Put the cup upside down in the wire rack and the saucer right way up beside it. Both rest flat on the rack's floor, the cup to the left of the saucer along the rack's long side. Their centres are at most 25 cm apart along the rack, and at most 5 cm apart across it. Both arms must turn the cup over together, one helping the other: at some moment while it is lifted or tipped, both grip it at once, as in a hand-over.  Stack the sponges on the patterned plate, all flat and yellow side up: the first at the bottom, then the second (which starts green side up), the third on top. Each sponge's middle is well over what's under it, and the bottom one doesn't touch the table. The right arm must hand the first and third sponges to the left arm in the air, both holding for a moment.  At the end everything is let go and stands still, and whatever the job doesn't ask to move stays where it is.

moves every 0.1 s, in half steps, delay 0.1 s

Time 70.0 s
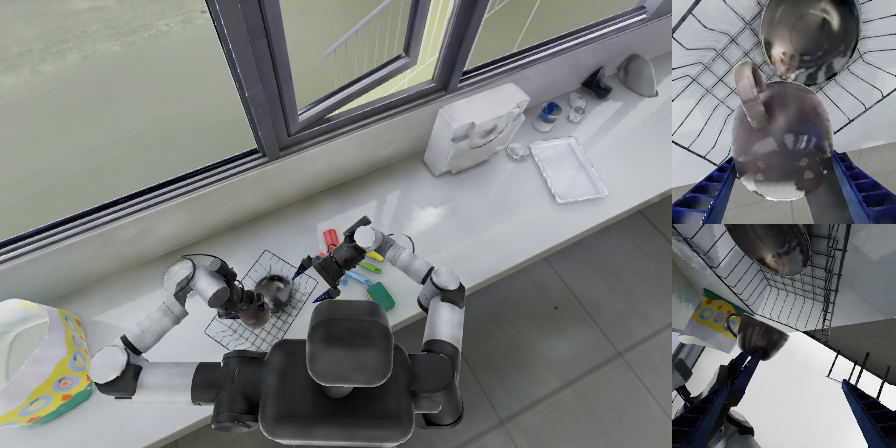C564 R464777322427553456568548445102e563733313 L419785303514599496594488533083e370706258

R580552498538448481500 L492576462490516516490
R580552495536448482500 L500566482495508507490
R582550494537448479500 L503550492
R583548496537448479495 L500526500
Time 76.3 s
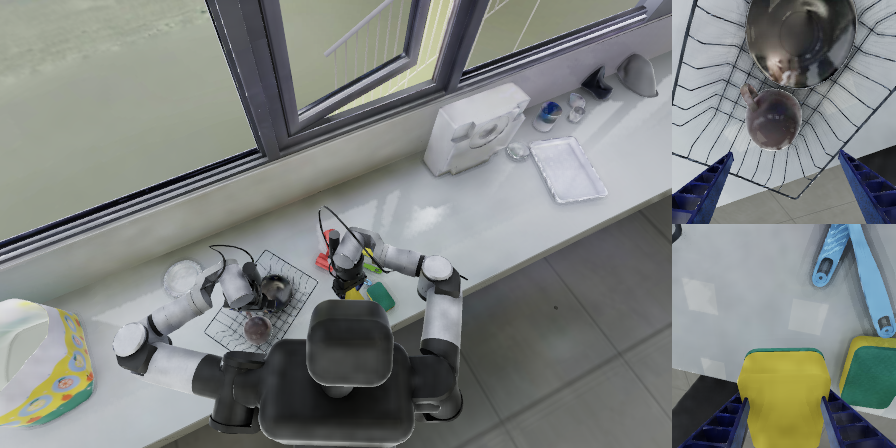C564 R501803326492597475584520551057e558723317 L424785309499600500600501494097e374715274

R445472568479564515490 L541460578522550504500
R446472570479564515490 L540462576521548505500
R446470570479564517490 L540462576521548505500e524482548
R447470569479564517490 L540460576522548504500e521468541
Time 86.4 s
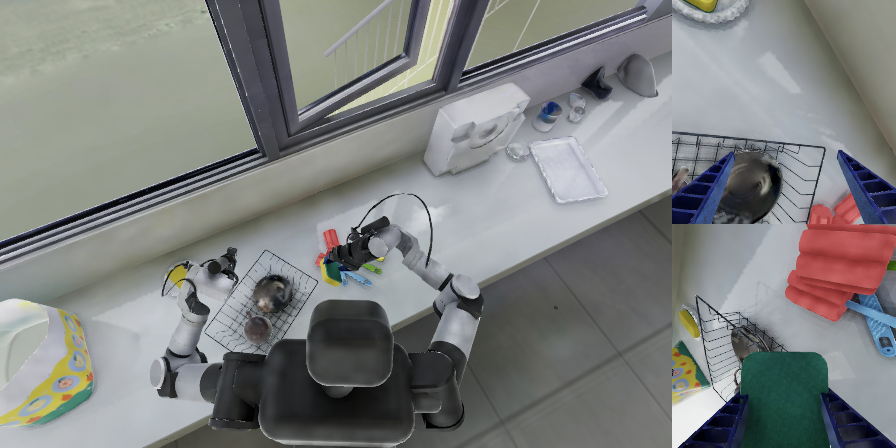C564 R480794350433574501573565478058e573735308 L401779344487588546522457588094e385748261

R409478541456536533490 L614448517508490458500
R408478544455536531490 L617448515505490457500
R408478544455536531490 L616446518506488454500e517504543
R412478540457534530490 L608448515506490459505e509496531
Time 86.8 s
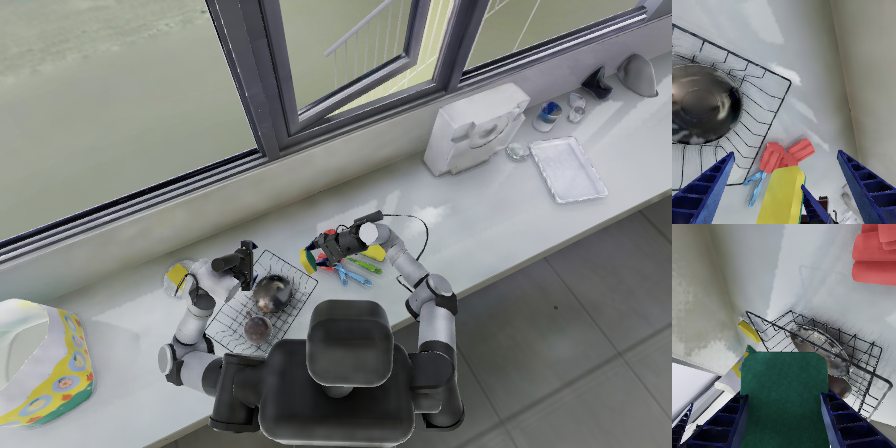C564 R460789358417556498546566440057e556740309 L425769347511586550498450587094e387748270

R420482538461530529490 L596456512504492464505
R443486529472522521490 L570468510504494473500
R467494519481514512490 L546480506504496485500e491486504
R486496512491508504490 L522490504503498492500e481480498
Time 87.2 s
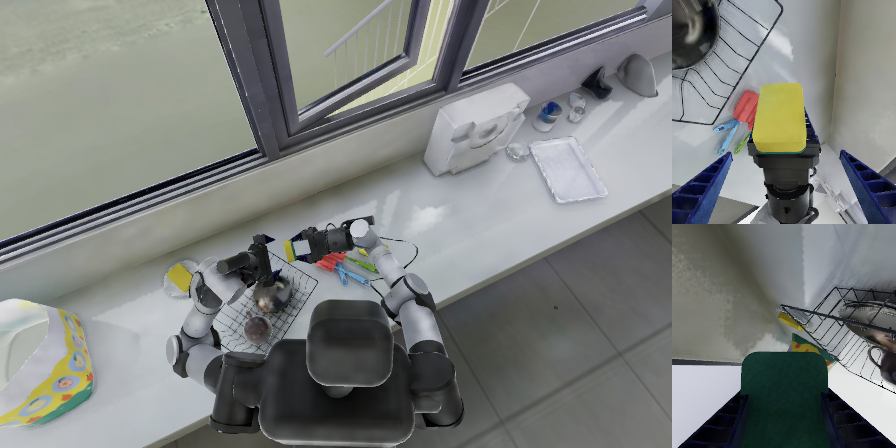C564 R446785364408540502522555419057e541740310 L442761349527580554480450584099e390749275

R496498504 L506498499
hold
hold
hold
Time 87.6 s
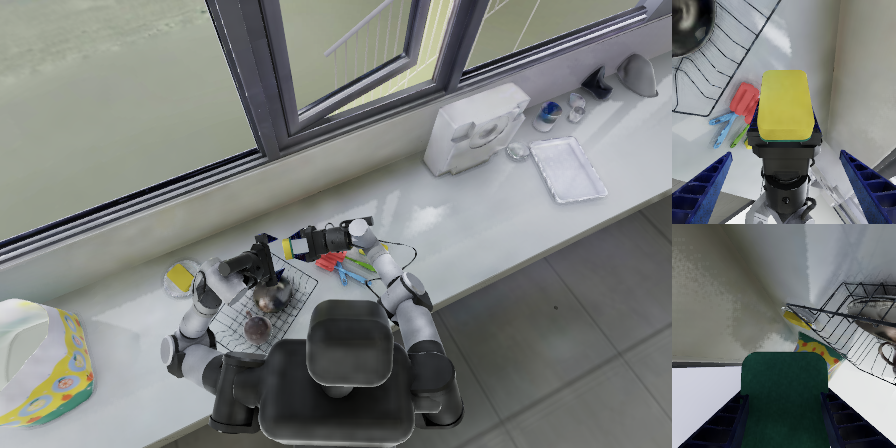C564 R445785365408539503520553417057e538740310 L444760349529579554479450584099e388747274

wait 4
L509518513499496503500
L517534525500494504500
L528550533500494504500e507500514
L529560539500494504500e511502517
L521554532
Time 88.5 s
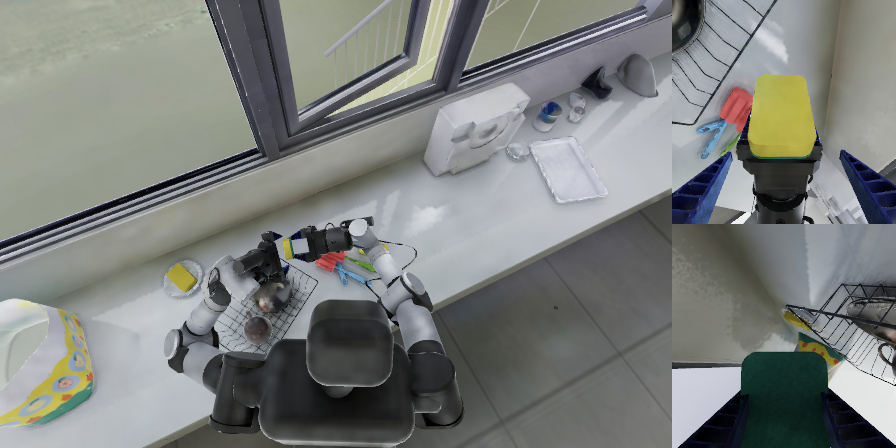C564 R445785365408539503520553417057e538740310 L447768355524579556476449582099e390748276

L516540523
L507522514500500500460
L503510505500500500460
L501502502501500502461
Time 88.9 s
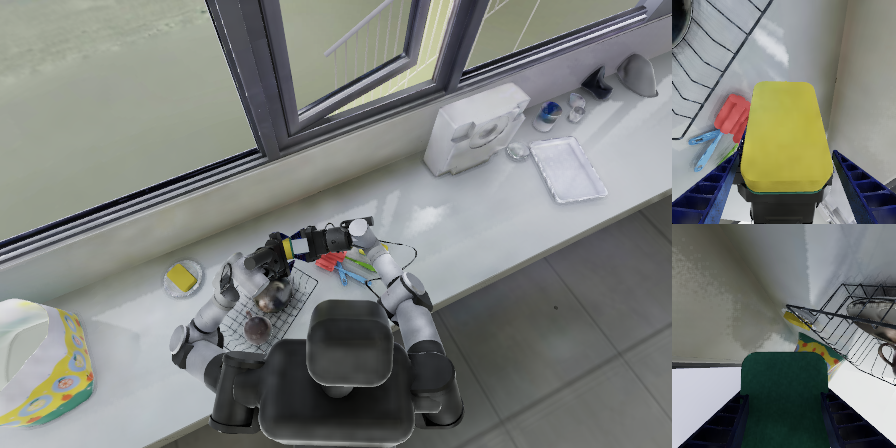C564 R445785365408539503520553417057e538740310 L450775360523579556476449582076e392750278

L500502500499500503479
L500502500498500501489
L501500502500500500489
R501498497500500500539 L501500502500500500489
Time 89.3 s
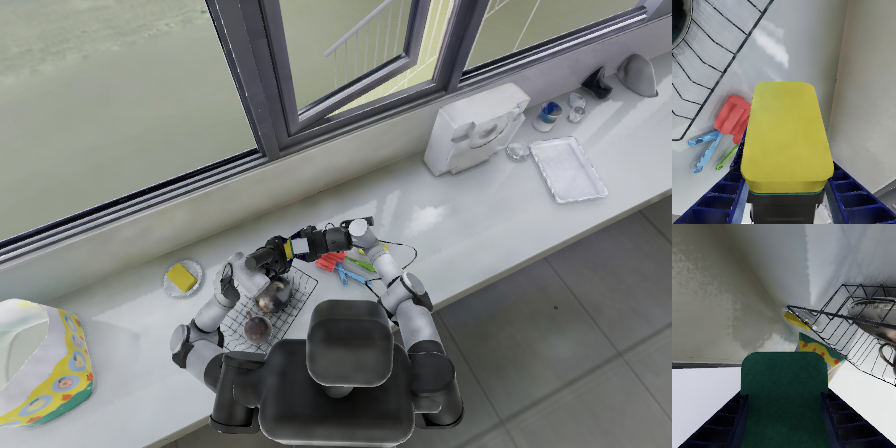C564 R445785365408539503520553417057e539740310 L450775360522580556476449582058e392750278

R504498498500500500539
R531488500502500499527e551504503
R561478501502500499508
R600490499495506489500 L481502498499502507490
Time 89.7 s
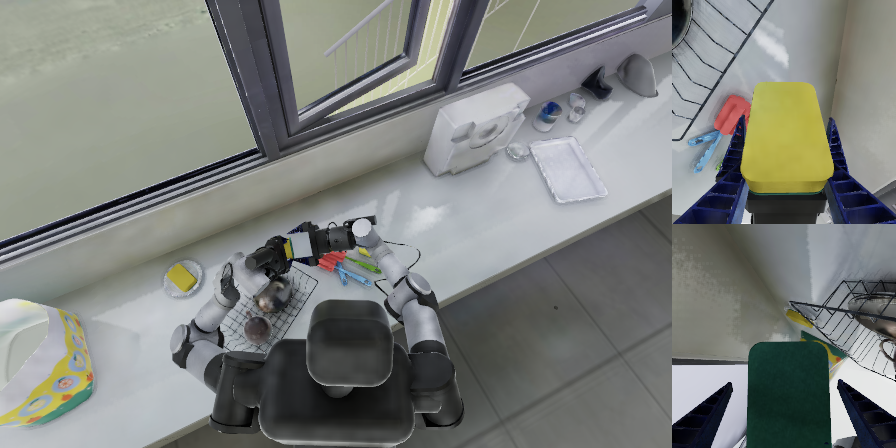C564 R452782365408539504519553417095e550740309 L450775360522580556476449582058e392749278

R620492502487516484500 L463506494496502515490
R635516511481526476500 L419510487493502530490
R633534511476534470500 L387514481490504543490
R635544515474536466500 L366516478489504550490
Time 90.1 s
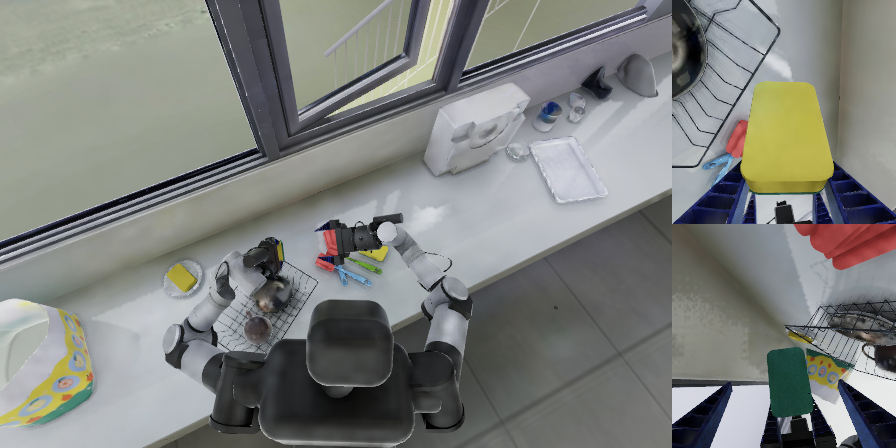C564 R476784368416553512511538408095e571739307 L438777357510584553486449585058e388744277

R633542516471534465500e568462484 L361520473488504553490e449430483
R635540519471536465500e550462488 L358522471487504554490e453428479
R634534522474538466500 L358520471485506555490
R636540521473536464500 L358520471486504552490
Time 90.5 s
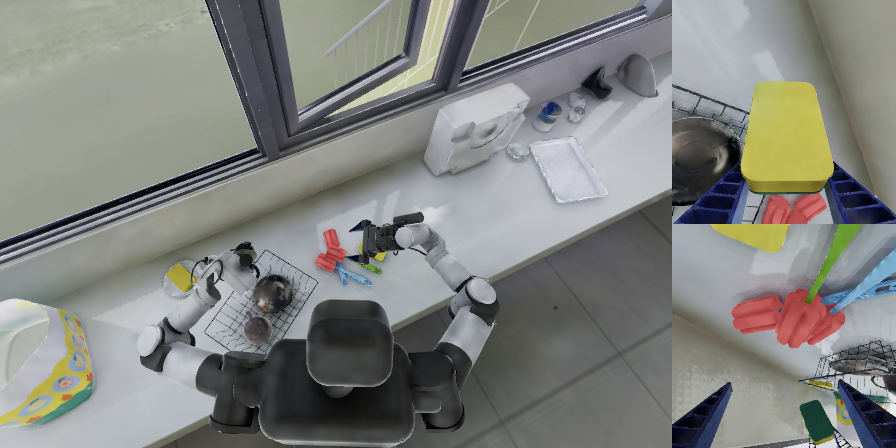C564 R505794372438576519490516402095e585730304 L409780353478586546509455589058e379731274

R636538521471536465500 L360522470486504552490
R614550521476534470500 L360522470487504554490
R587562517480528474500 L360522470487504554490
R541560506487516484500 L360522467484504553490
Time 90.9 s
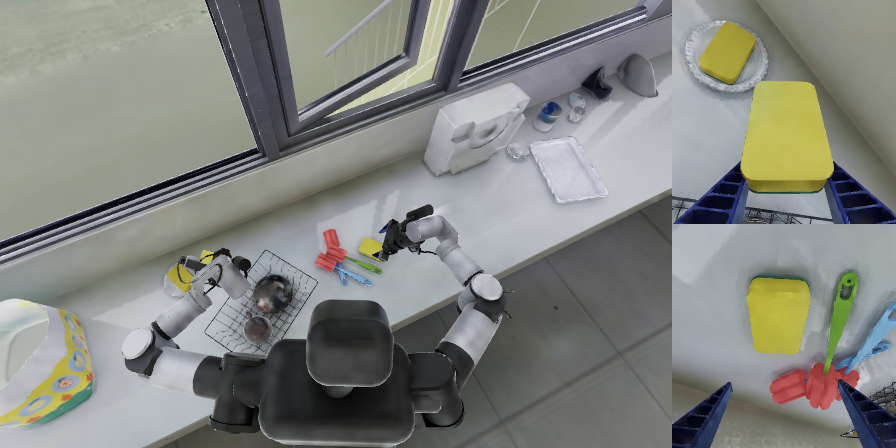C564 R532806376464592514465501406095e586725306 L375783347443572540529473592058e374724269

R513550504494510492500 L360522467484504553490
R501526502498504496500 L380532471487504549490
R504508500 L401546472487504545490
Re499508498 L448554481488502530490
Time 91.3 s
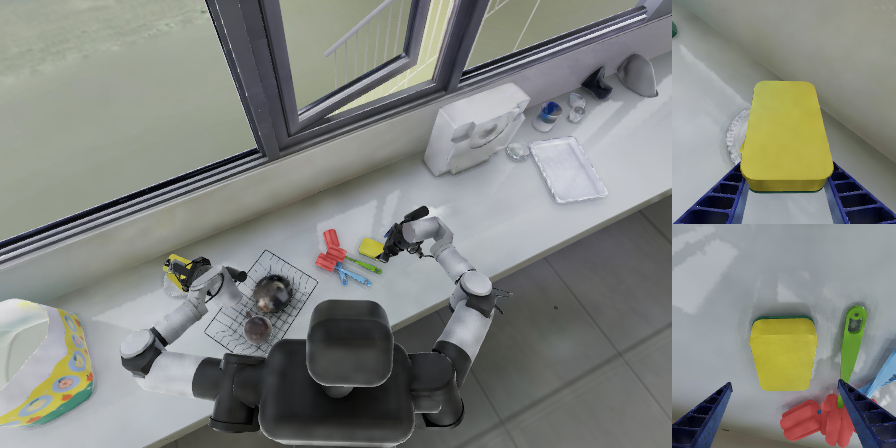C564 R533812376468594513462500408095e582727307 L350789342422550537539493592058e374725266

Re498508496 L481556489492500520490
R496500500 L497530499497500508490
L496508497
L496496502
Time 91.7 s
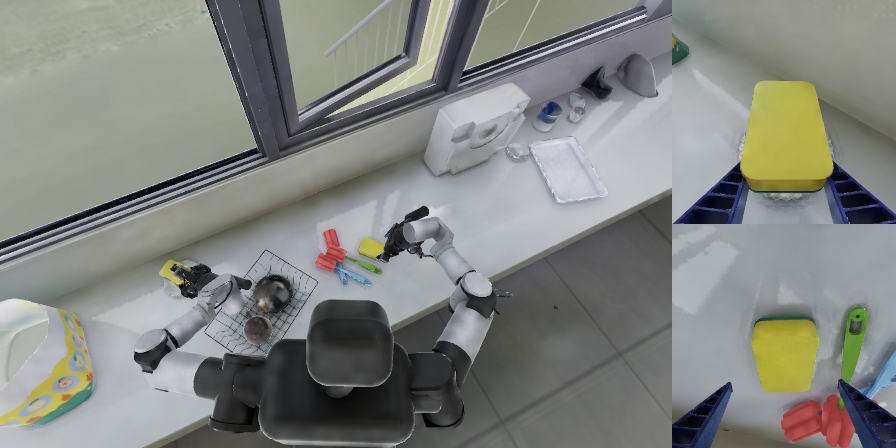C564 R534812376468594513462500408095e582728307 L348796341418545535539500592058e377732267

L498496501
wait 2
R500514500 L491510504
R498528501500498500500 L484524508
R497546499498496501500 L474548511501500502490
R496554502 L464564513
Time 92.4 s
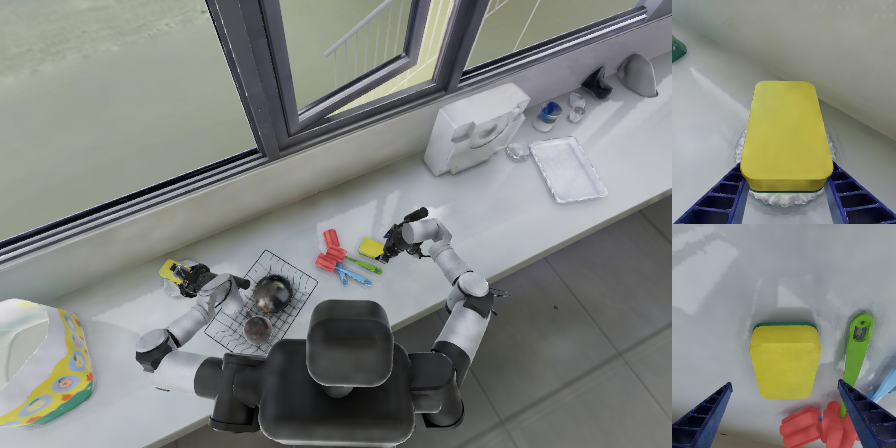C564 R533816377468594513464500407095e580730307 L346800342418545536540499592057e378734267

R498546501 L468562507501500502490
R498532501500500500500 L476550505
R498518501500500500460 L489540501500498500533
R498508501500502500460 L496530500500498500533
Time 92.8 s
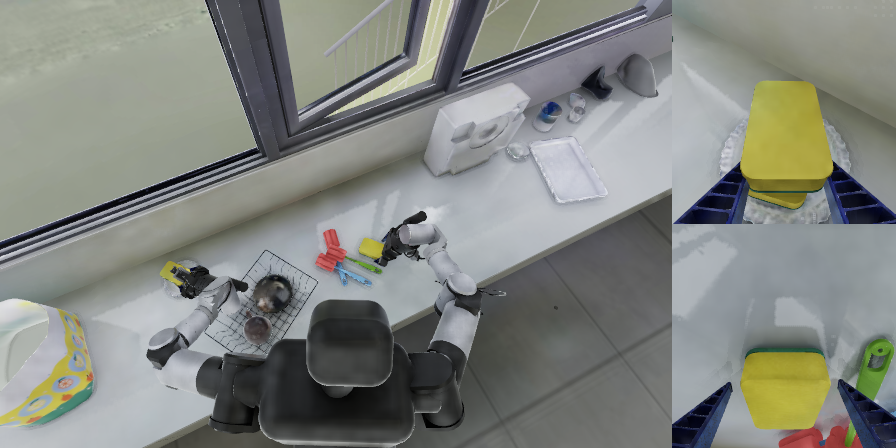C564 R533824377468594512465500406088e575734308 L340811344418544536540499592062e381740268

R499504503500500500464 L498516501500500500522
R500502500500500500480 L500506500500500500505
R500486500500502500481 L504490500
R500474500500500500482 L508482498
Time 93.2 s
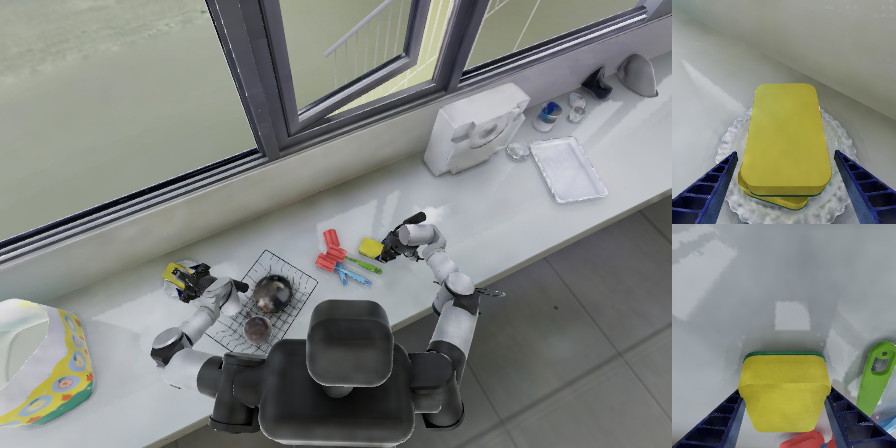C564 R533824377468594512464500407064e575733308 L340814344418544536539498592089e382741269

R500446500500498500482 L513458494
R498418501 L519442488
R497406504 L522432491e478472479
R494408501 L524436490e481474480
